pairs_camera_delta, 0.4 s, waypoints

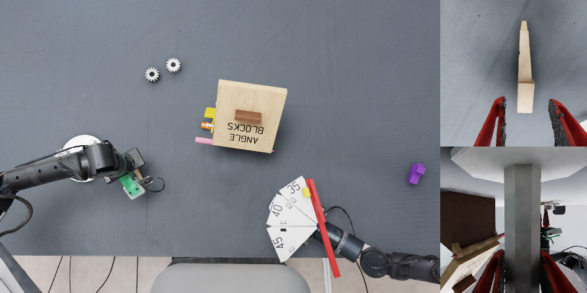R 181 171 899, -81 -44 40, -51 86 -9, 24. L -252 55 952, 1 11 99, -87 49 -5, 35. Camera 995, -1 -11 -99

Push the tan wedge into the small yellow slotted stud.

R: grip=-24 | L: position x=+1 y=+3 z=+20 rotation rx=+0.0 ry=+0.2 rz=+0.3 grip=-1
